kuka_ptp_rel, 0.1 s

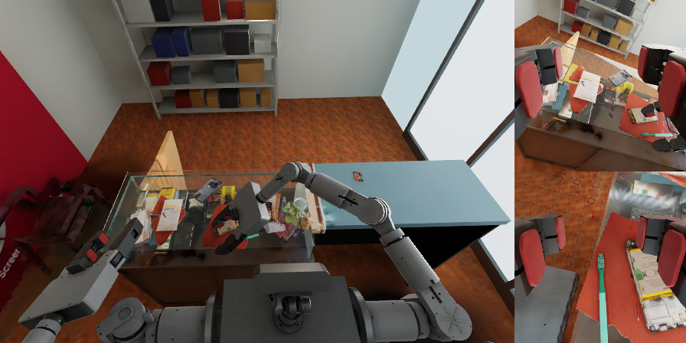R joints 12 112 142 29 -9 63 -71, 354 235 67, -14 63 -77, 98 21 0, 106. L joints 12 -40 51 116 30 107 -67, 257 510 330, 92 0 -38, 12 -95 28, 106. Camera -124 64 1041, 65 0 -76, -2 -100 -2

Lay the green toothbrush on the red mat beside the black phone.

END
